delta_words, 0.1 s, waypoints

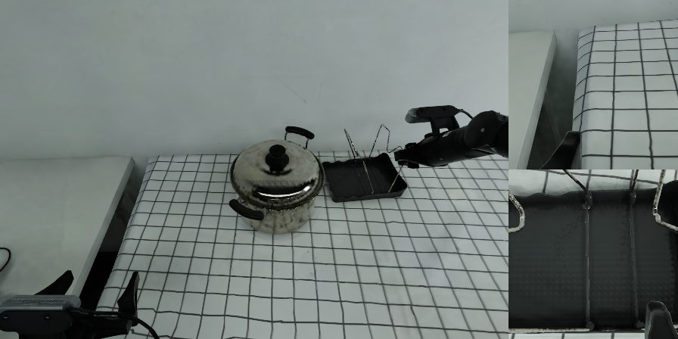R 349 448 445, -5 81 58, 100 1 8, 34. L -267 431 167, -4 30 95, 99 11 1, 100. Camera 595, -3 73 69, 100 4 0

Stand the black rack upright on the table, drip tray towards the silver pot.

R left 2 up 3 away 2 tipaway 1 ccw 1 close 1 L right 0
